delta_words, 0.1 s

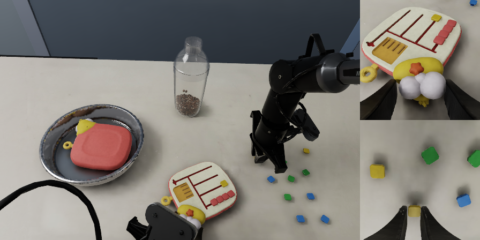R 215 489 341, 0 100 0, 12 0 -99, 12. L 32 485 170, 44 54 72, 85 0 -52, 52. Camera 509, 3 73 68, 100 -4 0

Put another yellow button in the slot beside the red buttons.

R left 36 up 22 near 2 tipaway 2 ccw 4 tipleft 2 close 12 L left 3 away 1 tipaway 0 close 36
